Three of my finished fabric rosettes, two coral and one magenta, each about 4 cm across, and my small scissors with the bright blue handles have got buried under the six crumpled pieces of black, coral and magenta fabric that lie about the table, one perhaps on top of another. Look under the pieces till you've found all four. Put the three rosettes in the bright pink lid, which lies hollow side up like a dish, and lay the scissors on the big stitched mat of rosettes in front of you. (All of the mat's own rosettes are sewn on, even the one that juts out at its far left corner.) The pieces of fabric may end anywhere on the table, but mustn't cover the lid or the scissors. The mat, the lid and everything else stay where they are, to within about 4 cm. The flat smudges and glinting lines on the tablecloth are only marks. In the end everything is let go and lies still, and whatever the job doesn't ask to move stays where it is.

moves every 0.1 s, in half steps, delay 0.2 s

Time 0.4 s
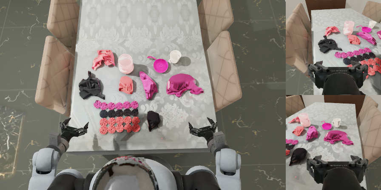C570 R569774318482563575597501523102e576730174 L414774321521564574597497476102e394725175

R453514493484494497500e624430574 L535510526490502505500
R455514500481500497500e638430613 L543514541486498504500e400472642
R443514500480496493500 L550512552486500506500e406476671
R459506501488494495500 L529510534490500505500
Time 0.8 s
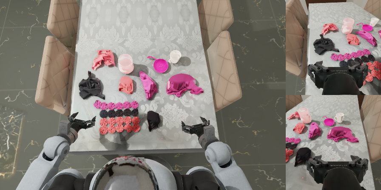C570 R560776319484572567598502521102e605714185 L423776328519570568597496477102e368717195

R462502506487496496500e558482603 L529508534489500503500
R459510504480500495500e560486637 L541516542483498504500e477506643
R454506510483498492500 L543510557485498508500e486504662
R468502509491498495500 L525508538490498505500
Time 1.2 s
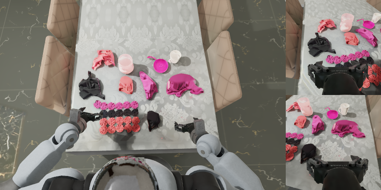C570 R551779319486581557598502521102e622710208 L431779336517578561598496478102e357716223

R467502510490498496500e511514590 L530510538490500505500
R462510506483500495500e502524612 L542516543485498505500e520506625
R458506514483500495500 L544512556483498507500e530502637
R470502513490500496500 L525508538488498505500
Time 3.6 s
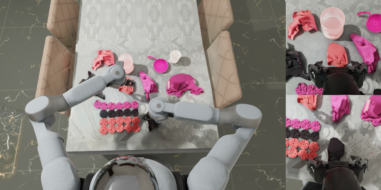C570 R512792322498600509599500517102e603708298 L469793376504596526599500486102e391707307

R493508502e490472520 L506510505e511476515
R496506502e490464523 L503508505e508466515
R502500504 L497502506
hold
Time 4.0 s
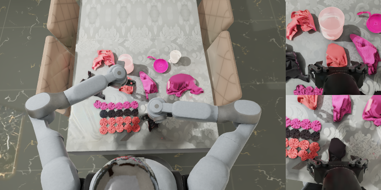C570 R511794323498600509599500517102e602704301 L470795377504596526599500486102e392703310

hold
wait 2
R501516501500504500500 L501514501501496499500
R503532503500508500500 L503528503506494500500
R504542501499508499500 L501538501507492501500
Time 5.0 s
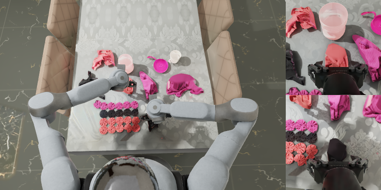C570 R511801323499600509599500510102e600703303 L470802378502595532600500493102e393703310

R500514500 L500514500
R500514500 L499512501
R501516499e496490507 L500512500
R501516499e496488507 L499512501e507492507
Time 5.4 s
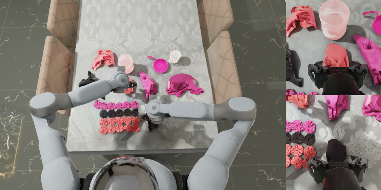C570 R512804324500600509600499508102e598703304 L470805379502594533600500494102e394704311

R503512503 L499512501e507490507
R503510503 L497510503
R501508501 L500506503
R501506499
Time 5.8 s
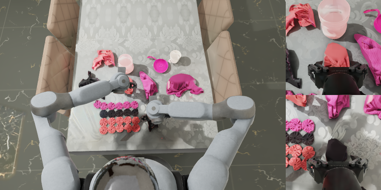C570 R512807324500600509600499508102e598703305 L470807379502594533600500494102e395703311

hold
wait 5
R500500500500500500495 L500502500500498500495
R500500500500500500495 L500502500500498500495
R500500500500500500494 L499500499500500500494
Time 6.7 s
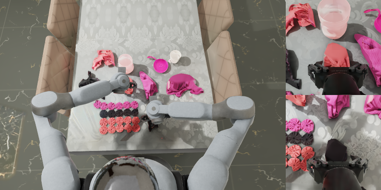C570 R512808324500600509600499508102e598703305 L470808379502594533600500494101e395703311

R500500500500500500494 L499498499500500500494
R500500500500500500494 L500498500500500500494
R500500500500500500494 L500500500500500500494
R500500500500500500494 L500500500500500500494
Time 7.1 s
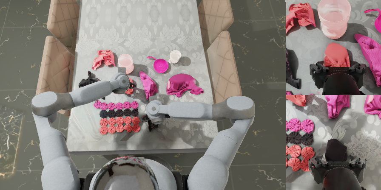C570 R512808324500600509600499508093e598703305 L470808379502594533600500494093e395703311

R500500500500500500494 L500500500500500500494
R500500500500500500494 L500500500500500500494
R500500500500500500494 L500500500500500500494
R500500500500500500494 L500500500500500500494
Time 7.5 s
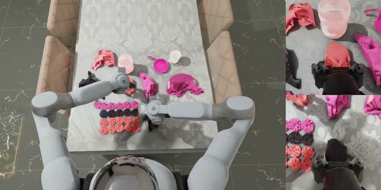C570 R512808324500600509600499508087e598703305 L470808379502594533600500494086e395703311

R500500500500500500494 L500500500500500500494
R500500500500500500494 L500500500500500500494
R500500500500500500494 L500500500500500500495
R500500500500500500494 L500500500500500500507
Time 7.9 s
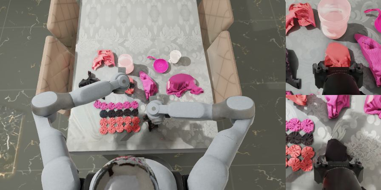C570 R512808324500600509600499508079e598703305 L470808379502594533600500494082e395703311

R500500500500500500494
R500500500500500500494
R500500500500500500494
R500500500500500500494
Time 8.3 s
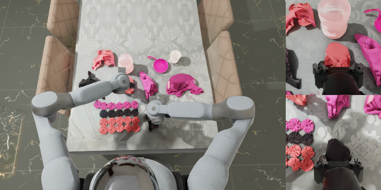C570 R512808324500600509600499508072e598703305 L470808379502594533600500494082e395703311

R500500500500500500494
R500500500500500500495
R500500500500500500495
R499474499500500500507 L496480502
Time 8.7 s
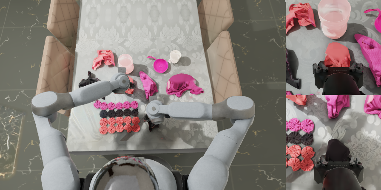C570 R512808324500600509600499508069e598703305 L470808379502594533600500494082e395703311

R500450497 L492462503
R524452494 L468468512
R553470486 L448486513
R561482480 L438498512
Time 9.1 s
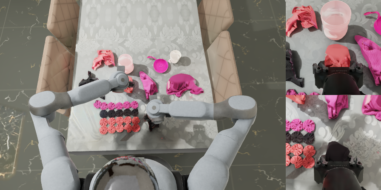C570 R513802323501600508600499508069e600701304 L469803380502594533600500494082e393701311

R560494478 L444502512
R558506480 L447506511
R557510478 L445506513
R543508482 L458504511
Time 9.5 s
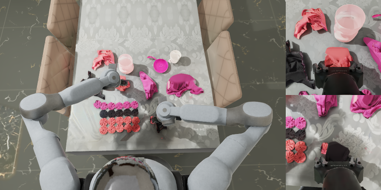C570 R525800320500600509600499508069e609697296 L457803382502594533600499494081e387699307

R532512485 L469506507e491480498
R526514489 L476510506e496478502
R522514487 L475508507
R516512491 L479506505
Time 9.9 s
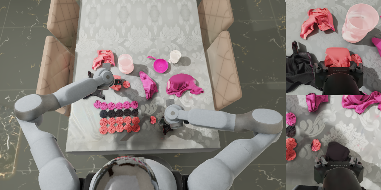C570 R534803317500600509600499508069e616695288 L449804384503594533600499494081e383697305

R512510492 L483506504
R511508494 L486506504
R510506495 L487506502e503480505
R510506495 L489506501e503476508
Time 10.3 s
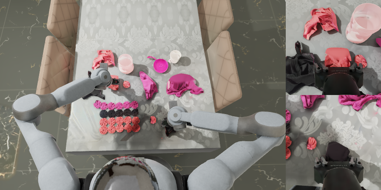C570 R537805316500600509600499508069e618695285 L447805385502594534600500494081e383695305

R510506495 L490502505
R510506495 L492504503
R505504497 L495502503
L496502502
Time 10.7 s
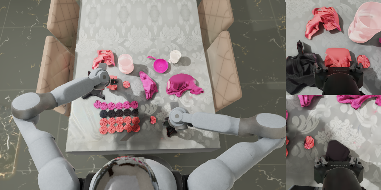C570 R539806315500600509600499508069e619695284 L444806385502594533600500494081e383693306

Le504490504
Le504490504
hold
hold
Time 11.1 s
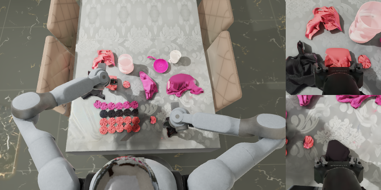C570 R539806315500600509600499508069e619695283 L444807385502594533600500494081e383692306

hold
R500500500500500500532 L500498500500500500520
R500498500500500500532 L500498500500500500520
R500498500500500500523 L501496501500500500515
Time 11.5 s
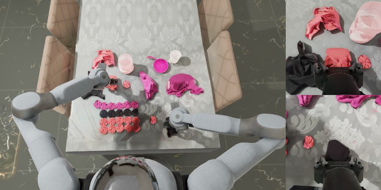C570 R539806315500600509600499508073e619695283 L444807385502594533600500494084e383692306

R500496500500500500507
R496474502 L504474498e502472504
R493450502 L507452495e496460502
R474424514511502502500 L525424499511496502500
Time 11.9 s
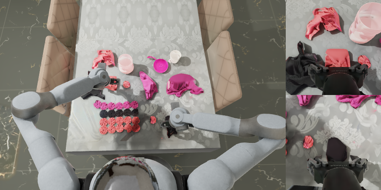C570 R539806314501600508600499508100e619695283 L444806385502594533600500495101e383691306

R458410516520504502500 L539416489518490500500
R437436516521502503500 L567442479518492498500
R425468518520502505500 L574472477518492500500
R429484514517502502500 L574492475516492501500e528532517
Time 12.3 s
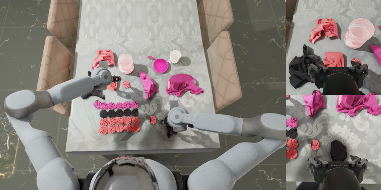C570 R534792317501599517600498505100e618692285 L449792385499591542600501501101e382685306

R436504512514502502500 L565508478514494499500e529542515
R445520510511500502500 L553522483511494499500
R459526507508502500500 L543526485508496500500
R468522503506502500500e457504542 L533520490507496501500
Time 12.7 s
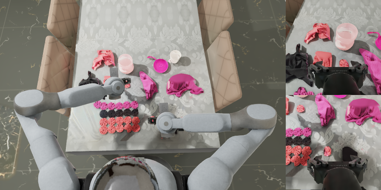C570 R519791321499595531600500502100e609696296 L464791382496585553600500508101e388690310

R476514503503500500500e467490534 L518516492506496503500
R488512505 L514516494
R490516505503500500500 L505518497
R492516503 L504518498e503520497
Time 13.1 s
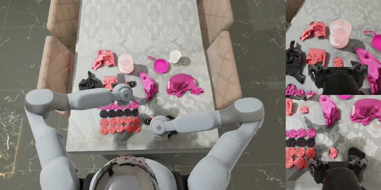C570 R514794322500594533600500501100e602698302 L469794380494582557600500510101e393695312

R494514497e483486519 L503514500e501518496
R494512500e481480521 L503512497
R497508506 L503508500
R496510504 L503510500503500500500
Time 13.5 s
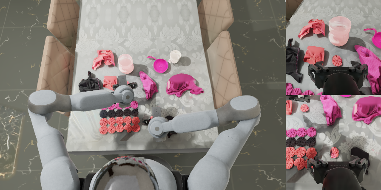C570 R513797322500594534600500501100e600698304 L470797380494582557599500510101e394697312

R495510503 L503510500
R497506500e485486514 L503510497
Re488484513
R502498504
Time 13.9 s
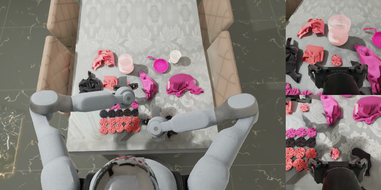C570 R512799322500594534600500501100e598697306 L471799380494582558599500510101e395699313

hold
hold
R497502503503500500494 L499504501500500500494
R497506503503502500494 L499508504500500500494
R500512500500500500488 L499512504500498500488
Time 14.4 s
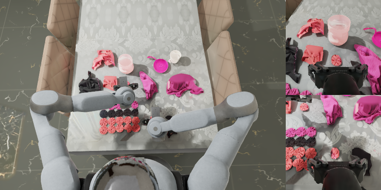C570 R512799323500594535600500501100e597695307 L471799380494581558599500510100e395699313

R501514501499500499488e488490511 L499512504500500500488
R500514503499500499488e485488514 L499510504499500499488
R499510507501500499488 L497510506497500500488
R502508504501500499488 L496510504499500501488
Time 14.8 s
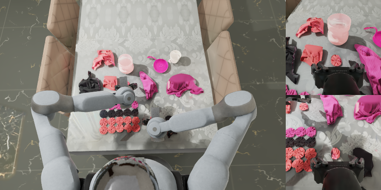C570 R512801323500594535600500501086e596695308 L471801381494581558599500510087e396700313

R500508503500500500488 L499508504500500500488
R499512501500500500488 L500510503500500500488
R499514501500500500488 L499510504500500500492
R499514501500500500489e489492509 L500512506
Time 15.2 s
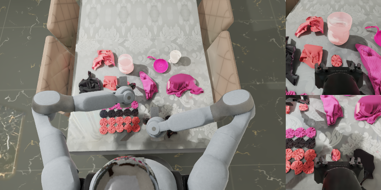C570 R512803324500594535600499501070e594695310 L470803382494582557599500510071e396701313

R500512503500500500493e489490509 L497512506
R502510504 L499512504
R502508504 L499508504
R501508501 L499506501
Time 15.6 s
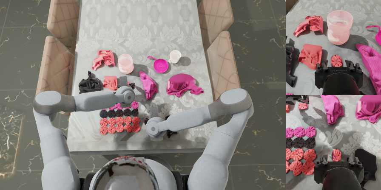C570 R511805325500594535600500501058e593695311 L470806383494582557599500510065e397702313

R501508499 L499506501
R500508497 L499508499
R499508499 L500508500
R499508499 L500506500
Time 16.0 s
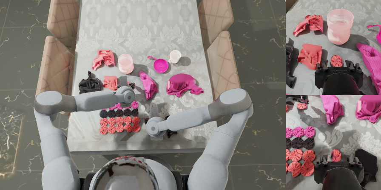C570 R512806325500594535600499501058e592695311 L470807383494582557599500510065e398702313

R501508499 L500506500
R501508499 L500506500e498512496
R500508497e492496506 L500506500e498514496
R500508497e491496508 L499506499
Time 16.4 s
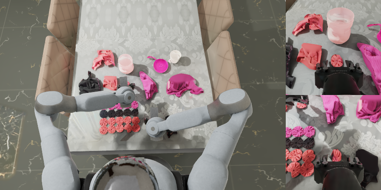C570 R511807325500594535600499501058e592695311 L470808383494582557599500510065e398703313

R501508501 L496504502
R501504501 L497504500
R500500500 L500500500
hold
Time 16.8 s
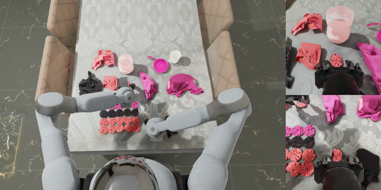C570 R511808325500594535600500501058e591695312 L471809383494582557599500510065e398705312

hold
hold
hold
L499504499
L497506500
L497504500
L500500500
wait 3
R500500500500500500494 L500500500500500500494
R500500500500500500494 L500500500500500500494
R500500500500500500488 L500500500500500500488
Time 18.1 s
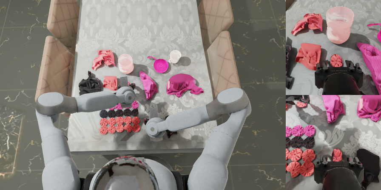C570 R511808325500594535600500501056e591695312 L471809383494582557599500510064e398705312

R501500499500500500488 L497502500500500500488
R501502499500500500488 L497502500500500500488
R501502499500500500488 L496502499500500500488
R501502499500500500488 L496502499500500500488
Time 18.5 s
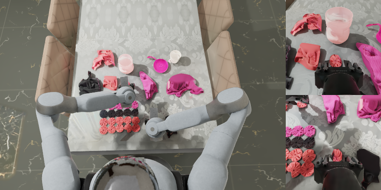C570 R511808325500593536600500501044e591695312 L471809384495582557600499510052e398705312

R501502499500500500488 L494502497500498500488
R501502499500500500488 L496504499499500501488
R501502499500500500488 L497504497499500501488
R501502499499500499488 L497504497500500500488
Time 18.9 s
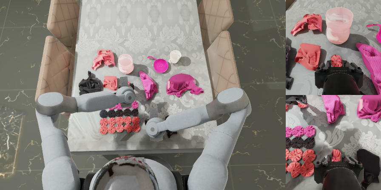C570 R511808325500593536600500501030e591695312 L471808384495582558599499510036e398705312

R501502499499500499488 L496504499500500500488
R501502499500500500494 L497504497500500500494
R501502499500500500494 L497504497500500500494
R503476497500500500494 L497478497500500500494
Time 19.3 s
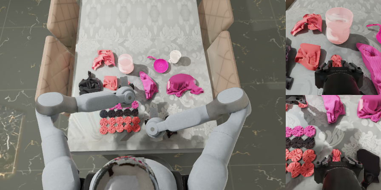C570 R511808325500593536600500501025e591695312 L471808384495582558600499510030e398704312

R503452497500500500504 L497452497499500501504
R497424503 L504420504
R496410504 L512404505
R493440505 L509438502e483490492
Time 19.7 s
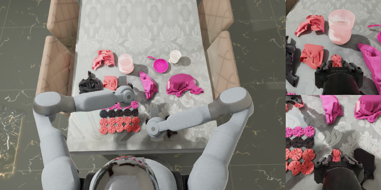C570 R512801324501594535600499500025e593691311 L469801383493582556599501511030e396702312

R492476506 L511476502e493508493
R496494502 L507500498
R496494502 L506494503
R496494502 L506492505
